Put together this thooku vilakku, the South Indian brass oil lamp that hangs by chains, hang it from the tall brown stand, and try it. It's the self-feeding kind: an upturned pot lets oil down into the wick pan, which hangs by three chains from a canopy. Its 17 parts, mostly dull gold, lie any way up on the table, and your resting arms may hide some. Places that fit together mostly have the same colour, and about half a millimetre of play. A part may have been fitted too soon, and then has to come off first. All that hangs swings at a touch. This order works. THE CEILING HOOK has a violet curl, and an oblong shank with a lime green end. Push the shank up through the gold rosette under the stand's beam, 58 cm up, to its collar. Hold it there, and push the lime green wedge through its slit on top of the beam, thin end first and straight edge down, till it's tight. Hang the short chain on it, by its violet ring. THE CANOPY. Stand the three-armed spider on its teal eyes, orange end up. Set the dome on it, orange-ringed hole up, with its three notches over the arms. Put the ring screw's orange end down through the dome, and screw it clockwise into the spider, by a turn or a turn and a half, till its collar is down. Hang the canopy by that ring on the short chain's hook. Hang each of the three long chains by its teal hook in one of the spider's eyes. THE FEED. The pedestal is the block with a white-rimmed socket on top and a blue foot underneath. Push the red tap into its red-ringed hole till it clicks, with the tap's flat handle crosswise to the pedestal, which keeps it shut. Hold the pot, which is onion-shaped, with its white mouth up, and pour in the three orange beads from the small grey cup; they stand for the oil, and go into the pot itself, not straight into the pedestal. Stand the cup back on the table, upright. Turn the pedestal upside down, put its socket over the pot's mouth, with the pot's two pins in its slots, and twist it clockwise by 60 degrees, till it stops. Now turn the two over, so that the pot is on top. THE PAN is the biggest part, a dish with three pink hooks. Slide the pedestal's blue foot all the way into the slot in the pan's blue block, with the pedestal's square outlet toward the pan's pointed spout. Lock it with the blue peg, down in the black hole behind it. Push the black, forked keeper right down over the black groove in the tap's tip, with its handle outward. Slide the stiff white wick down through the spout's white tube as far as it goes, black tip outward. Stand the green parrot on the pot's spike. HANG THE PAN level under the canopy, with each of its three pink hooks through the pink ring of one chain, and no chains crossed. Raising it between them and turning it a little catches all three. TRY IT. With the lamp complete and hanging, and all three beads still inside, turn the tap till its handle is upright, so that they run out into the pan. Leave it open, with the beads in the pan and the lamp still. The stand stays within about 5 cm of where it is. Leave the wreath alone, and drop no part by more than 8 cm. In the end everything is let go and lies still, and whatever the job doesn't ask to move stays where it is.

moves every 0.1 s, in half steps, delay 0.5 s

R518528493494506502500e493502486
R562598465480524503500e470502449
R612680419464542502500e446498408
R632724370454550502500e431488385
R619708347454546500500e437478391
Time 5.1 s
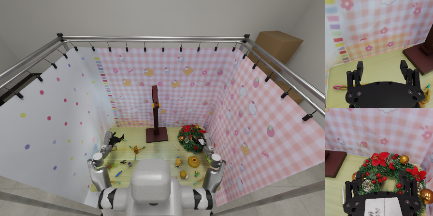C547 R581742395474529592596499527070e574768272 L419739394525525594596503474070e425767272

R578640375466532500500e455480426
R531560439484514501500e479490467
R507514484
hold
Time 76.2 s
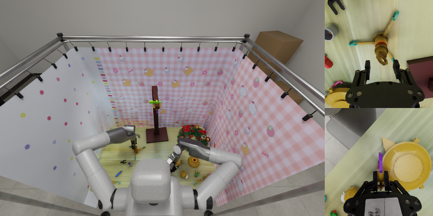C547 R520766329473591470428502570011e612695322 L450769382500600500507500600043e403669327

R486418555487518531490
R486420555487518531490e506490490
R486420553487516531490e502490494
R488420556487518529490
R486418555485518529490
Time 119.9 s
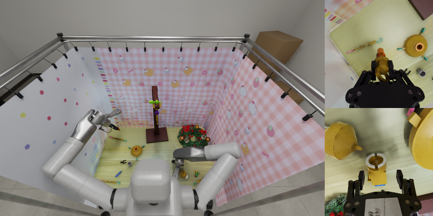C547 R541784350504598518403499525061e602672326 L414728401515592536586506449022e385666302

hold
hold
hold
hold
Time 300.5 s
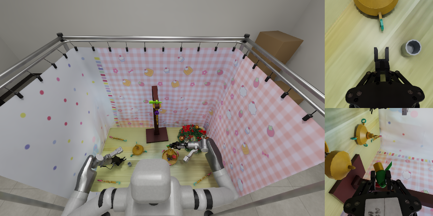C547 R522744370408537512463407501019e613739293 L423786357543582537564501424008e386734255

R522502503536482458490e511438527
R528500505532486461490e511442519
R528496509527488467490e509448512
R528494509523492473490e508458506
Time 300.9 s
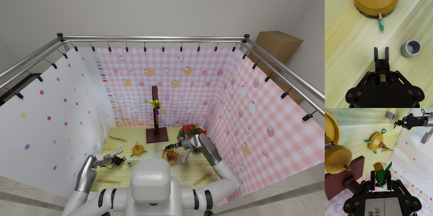C547 R517745366423564507438429467019e615728305 L423786357543582537564501424008e386734255

R522494509517494481490e506470502
R514496505511496488490e504482500
R506498502e502492500
hold
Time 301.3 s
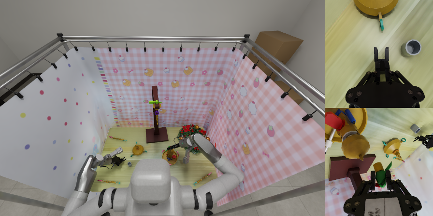C547 R521746366441579515428456447019e617717310 L423786357543582537564501424008e386734255

hold
hold
hold
hold
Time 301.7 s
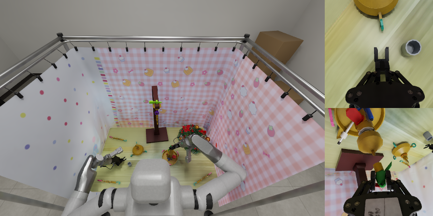C547 R526745368452585523425474439019e618710311 L423786357543582537564501424008e386734255

hold
hold
hold
hold
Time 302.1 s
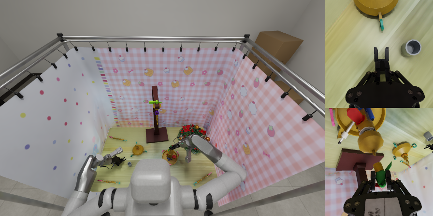C547 R526745368452585523425475439019e618710311 L423786357543582537564501424008e386734255

R498506500
R498510498
R498510498
R498508500
R498510500e504490496
R498512500e504488494
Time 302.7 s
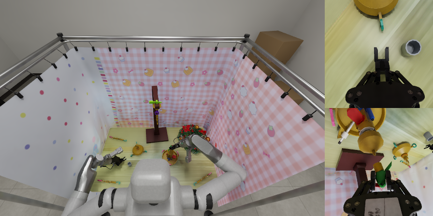C547 R526745368452585523425475438019e618710311 L423786357543582537564501424008e386734255

R502508500
R500508500
R500510500
R500514498
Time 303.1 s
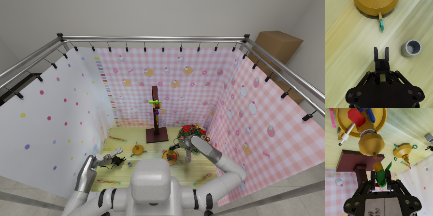C547 R525747368452585523425475438019e619711310 L423786357543582537564501424008e386734255

R500508500e504488496
R500508500e504484496
R502510502
R500512500
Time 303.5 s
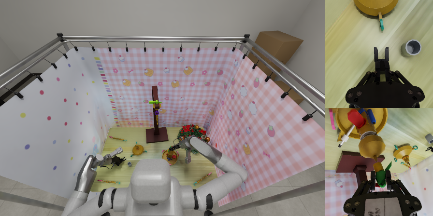C547 R526749368453585523425475438019e619710310 L423786357543582537564501424008e386734255

R500508500
R500508498
R500512500e504488498
R498514500e504486498
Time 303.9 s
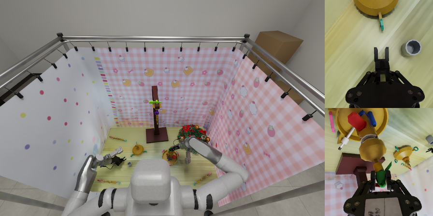C547 R526751368452585523425475438019e620709309 L423786357543582537564501424008e386734255

R502508500
R502504500
R500500500
hold
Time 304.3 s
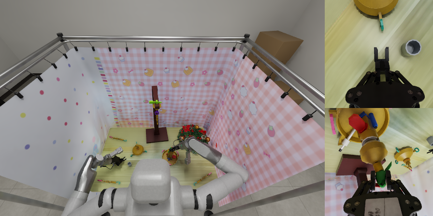C547 R526753368452585523425475438019e620709309 L423786357543582537564501424008e386734255

hold
hold
hold
R498500500500500500514
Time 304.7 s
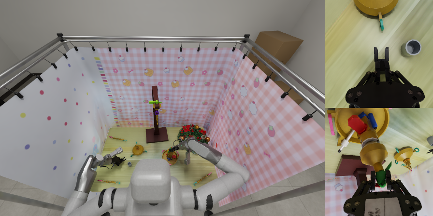C547 R525753368452585523425475438019e620707308 L423786357543582537564501424008e386734255

R498500500500500500512
R498500500500498502509
hold
hold
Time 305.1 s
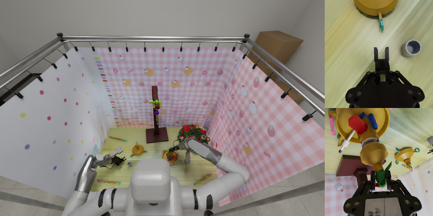C547 R526753368452585523425475439019e620707308 L423786357543582537564501424008e386734255

hold
hold
hold
hold
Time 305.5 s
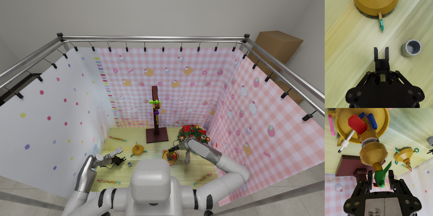C547 R525754368452585523426475438030e620707308 L423786357543582537564501424008e386734255

hold
hold
R510474490 L493500522514502511492
R519448483 L486502545525504521492
R497442480502500500500 L490502544525506521492
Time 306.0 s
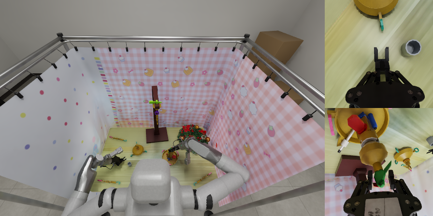C547 R525753368452585523426474438030e620707308 L423786357543582537564501424008e386734255

R469450473502498502500 L492500538523504517492
R455460468500494502500 L495500534519504515492
R449490466500496494500 L495500532517504515492
R445518466501498486500e469474557 L492498536519504517492
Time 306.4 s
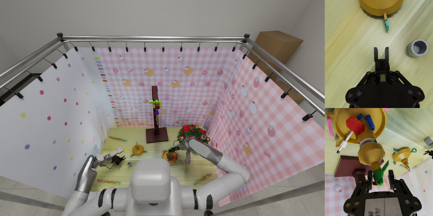C547 R526751366451585521426473438030e621706308 L421786361538582543564510424008e386734255

R442530457497496482500e459472566 L495500534519504517492
R451540466499498478500 L497498532519504515492
R455550470503500476500 L499496532521504515492
R457558466503500476500 L498496534521504515492
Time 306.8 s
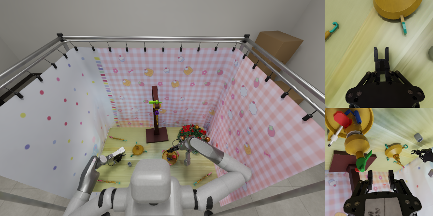C547 R522742361450584521427472438030e621702309 L419786368529579553559529425008e386735255

R461562468503500476500e429470567 L503496530519504515492
R467566473505502476500e423462563 L503494530519504515492
R475566479507502476500 L505492530519506515492
R485540485503500486500 L503496518512504509492
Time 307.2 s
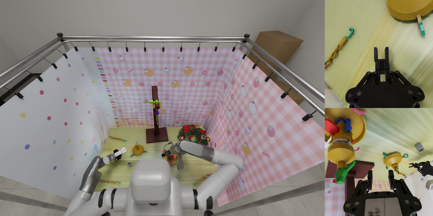C547 R512747356461590521423481439030e613698321 L416786375521574564553546429008e387736256

R485542483503502486500e438474533 L505494516512502507492
R481558485507506480500e410468542 L505488524517504513492
R479568481507502474500 L511488527519506515492
R487542487505500484500 L507494514512504507492
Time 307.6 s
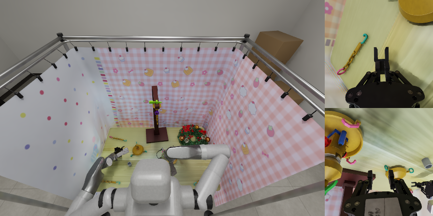C547 R504761350479594526419498442030e597693336 L416784383514564575543565437008e387737256

R494516492e466468506 L513486519518504509492
Re482450497 L515474531527506517492
R504498506 L529470533531510519492
L529466533531510519492
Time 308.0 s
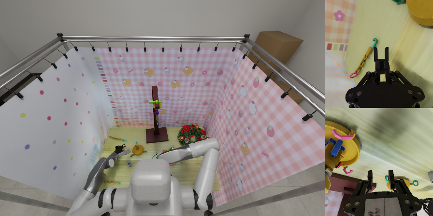C547 R501770348489595529417507444030e585690343 L416782387511558581536573443008e388738257

Re482458495 L535464532531510519492
Re478442493 L537460532531510519492
R504496506 L543458528531512517492
L543454526531512517492
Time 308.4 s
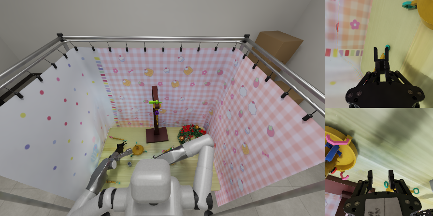C547 R499775346495595530418513445030e575685346 L419777393509543590524587456008e389740258

Re478452489 L547456522531512517492
Re475442487 L549456518531514517492
R504498506 L554460512531514517492
L554460510531514519492
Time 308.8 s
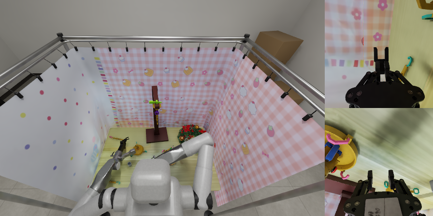C547 R499775346495595531418514445030e572679345 L425769399511522597507597477008e390743261

L560464505529516517492
Re480460489 L560464503529516517492
Re481460487 L564468495529518517492
R504498504 L566468491529518517492
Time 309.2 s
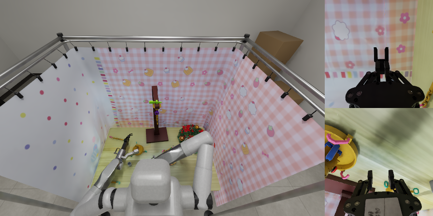C547 R499775346495595531418514444030e570674344 L435759403518501598492600501008e392746266

L542484496516510511492
L542484492514512511492
L557478482521516515492
Re490480494 L547484486518512511492
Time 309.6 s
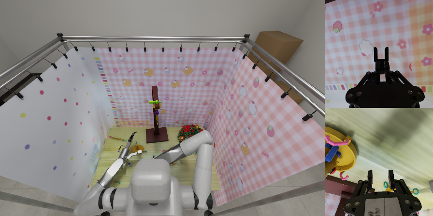C547 R499775346495595530418513445030e569671343 L447751404531482593480595525008e394749270

Re488482493 L549486484516512511492
L559480479519516513492
L551484482518514511492
L553484482518514511492
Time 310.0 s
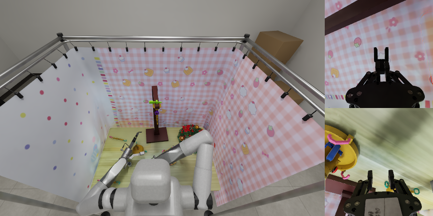C547 R499775346495595531418514445030e568669342 L457746401542472586474587541008e395750274

L563482477519516515492
L553482480516514511492
L553484480518514511492
L563484477521518515492
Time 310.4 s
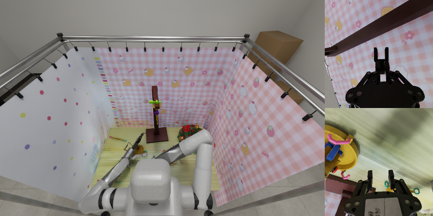C547 R499775346495595531418514445030e567667342 L468742397553466577471578555008e396751277

L549486482515514513492
L545490482517516515492
L557494475521520519492
L557498478523522521492
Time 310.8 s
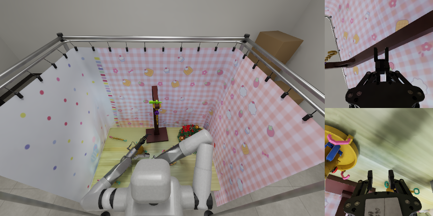C547 R499775346495595531418514445030e566667342 L479739393564462567470568567008e397751281

L553502478523524523492
L545510482521524525492
L541514482519524525492
L535518486519524525492
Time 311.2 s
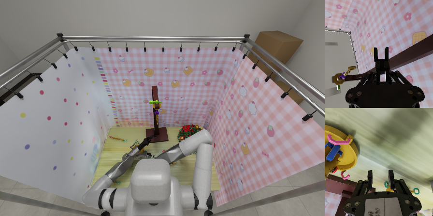C547 R499775346495595531418514445030e566667342 L490737388576462553472554579008e398751286

L533522485519524525492
L527526489517524527492
L525530489517524527492
L518534491517522529492
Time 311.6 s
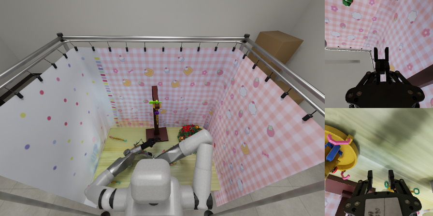C547 R499775346495595531418514445030e566667342 L500739382589470533479537591008e398749294

L518538491515524529492
L514538493515524529492
L514538493515522529492
L512538493515522529492
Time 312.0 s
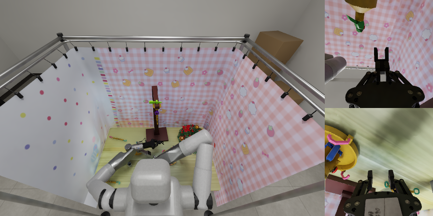C547 R499775346495595531418514445030e566667342 L506744379598485513491522597008e399746303

L514540491515524529492
L510522496507514516492
L508516498507512514492e502462536
L506526494509514518492e502452540
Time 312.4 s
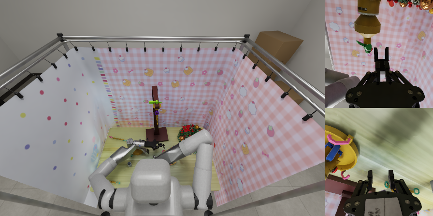C547 R499775346495595531418514445030e566667342 L509753376600505495505510599008e401742312

L504526498511514519492
L504516500506508510492
L506512496504508508492
L504514496506508510492e503462526
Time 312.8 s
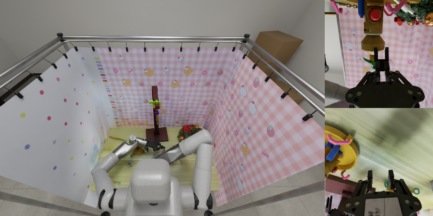C547 R499775346495595531418514445030e566667342 L512760374596522483517504598008e404738320

L506512498506508510492e503456528
L500514500505508512492
L502514498504506508492
L504512496504506508492
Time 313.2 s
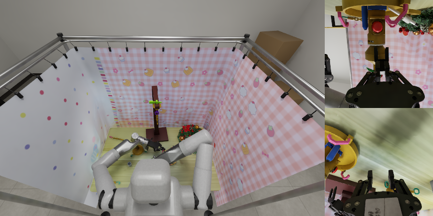C547 R499775346495595531418514445030e566667342 L512764373592532477524501597008e405732325

L504510498504506508492e507468520
L504502500e503470518
L500504502
hold
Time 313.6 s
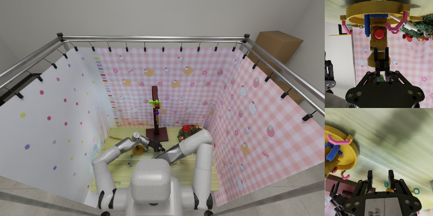C547 R499775346495595531418514445030e566667342 L513767373588539473529500596008e406726329

hold
hold
L510504500
L516506497500502498492
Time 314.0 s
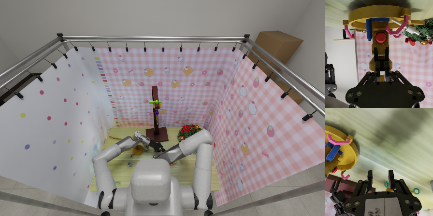C547 R499775346495595531418514445030e566667342 L513768372586543471532499595008e407723332

L516506495
L508506496e508488510
L508506496e506484510
L508508496500502500492
L512506495
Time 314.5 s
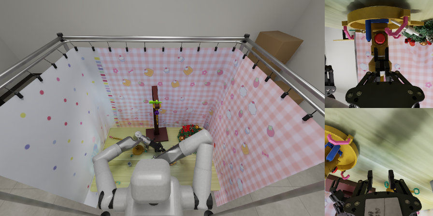C547 R499775346495595531418514445030e566667342 L515769372586543471532499595008e407722332

L514506495
L510506496500502498492
L504504498
L500504498e502490506
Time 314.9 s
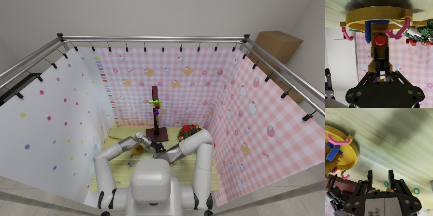C547 R499775346495595531418514445030e566667342 L517770371586542470533499594008e409721333

Le502488506
hold
hold
hold
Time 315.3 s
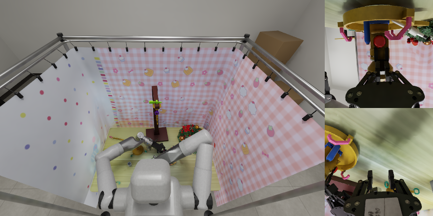C547 R499775346495595531418514445030e566667342 L519770371586541470534498594008e410722334

hold
hold
hold
hold
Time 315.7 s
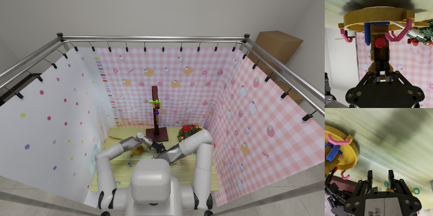C547 R499775346495595531418514445030e566667342 L519771371586541469534498594008e411721335

hold
hold
L500502498
L500504498498500502492
L502508496500500508492
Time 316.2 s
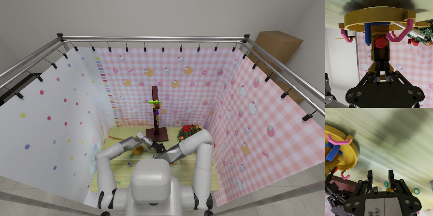C547 R499775346495595531418514445030e566667342 L519771371586541469534498594008e411721335

L502512496503502512492
L504510496506502510492
L504512498504500510492
L502508498502500506492e504482508
L502508498e504486506
L500514498
L500512498500500502492
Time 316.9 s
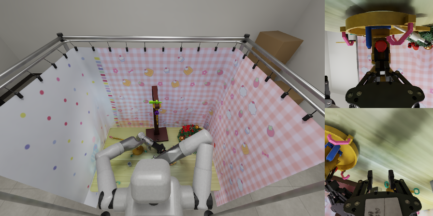C547 R499775346495595531418514445030e566667342 L519773370583546469535499594008e411719336

L500512498
L500514498
L500514498
L500510498
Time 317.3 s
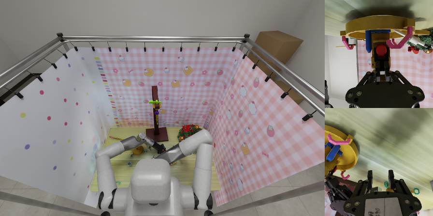C547 R499775346495595531418514445030e566667342 L520774370582549470535499594008e412717337

L500504498
L500504498
L500504498
L500504498
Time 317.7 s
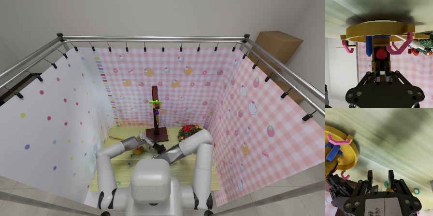C547 R499775346495595531418514445030e566667342 L520776370582550470535499594008e412718337

L500504498
hold
hold
L500504498500500502514
L500504498500500502509
L500502498500500500506
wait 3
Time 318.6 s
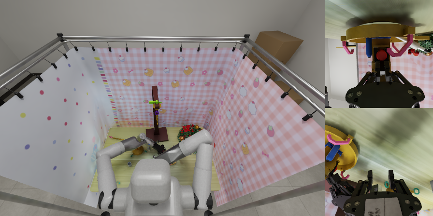C547 R499775346495595531418514445030e566667342 L520777370582550470535499594009e412718337

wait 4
L478482507492496500500
L455466514484492501500
L455464514476486501500
L470468507470482501500
L478476497468482501539
L482478495466482500539
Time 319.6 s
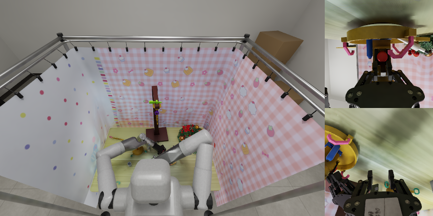C547 R499775346495595531418514445030e566667342 L519777370582549470534501594017e412718336

L484480495466482500527
L484480495466482500508
L486480497466482500500
L486480497466484502500
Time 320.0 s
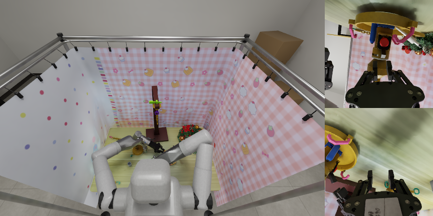C547 R499775346495595531418514445030e566667342 L512770372585544470524519595023e407716334

L488480497468484503500
L488482499468482503500
L488482499466482502500
L488484499466484502500
